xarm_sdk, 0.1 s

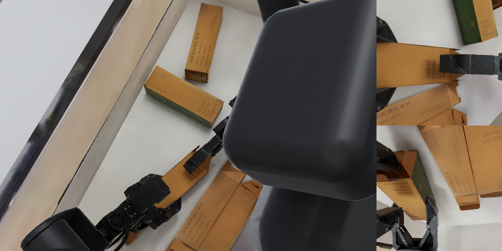R 176 8 77, 35 77 -53, 22 48 85, 60. L 206 84 45, -23 -55 -80, -92 39 0, 66. Camera 133 120 901, 11 -24 -97, -90 -44 0
right.set_servo_cartesian([176.1, 7.6, 76.7, 122.1, 0.1, 155.6])
right.set_gripper_position(471)
left.set_servo_cartesian([206.4, 84.1, 45.4, -179.9, -36.4, -112.8])
left.set_gripper_position(519)

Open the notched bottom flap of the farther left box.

right.set_servo_cartesian([179.8, 15.7, 69.9, 122.0, 0.6, 157.2])
left.set_servo_cartesian([206.5, 84.1, 45.4, -179.9, -36.4, -112.7])
left.set_gripper_position(429)
